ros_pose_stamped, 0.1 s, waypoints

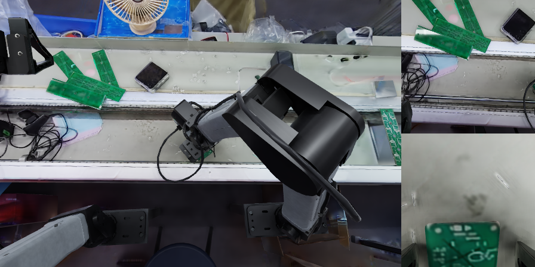R 229 -19 16, 8 5 -100, 60 -80 0, 79. L 273 276 418, 44 1 -90, 1 -100 0, 98. Camera 57 5 682, 31 -4 -95, -4 -100 3
right_pose: {position: {x: 0.2294, y: -0.0186, z: 0.0158}, orientation: {x: -0.947, y: -0.319, z: -0.046, w: 0.013}}
right_gripper: {position: 0.0790}
left_pose: {position: {x: 0.2726, y: 0.2761, z: 0.4176}, orientation: {x: -0.974, y: -0.007, z: -0.227, w: 0.003}}
left_gripper: {position: 0.0982}

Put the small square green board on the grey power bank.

right_pose: {position: {x: 0.2285, y: -0.0167, z: 0.0100}, orientation: {x: -0.947, y: -0.316, z: -0.054, w: 0.017}}
right_gripper: {position: 0.0799}
left_pose: {position: {x: 0.2725, y: 0.2760, z: 0.4177}, orientation: {x: -0.974, y: -0.007, z: -0.227, w: 0.003}}
